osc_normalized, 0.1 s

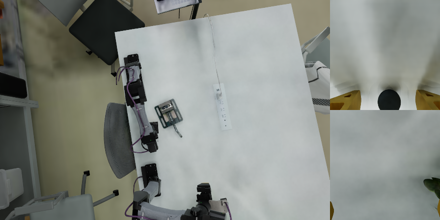R 275 -397 299, 43 1 -90, -1 -100 -2, 93. L 38 -12 13, 2 27 -96, -99 10 1, 46. Camera 127 -18 1262, 1 7 -100, 99 -17 0

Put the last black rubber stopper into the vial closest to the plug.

[0.000, 0.000, 0.000, 0.000, 0.000, 0.000, -1.00, 0.000, -0.007, 0.003, 0.000, 0.000, 0.000, 0.01]
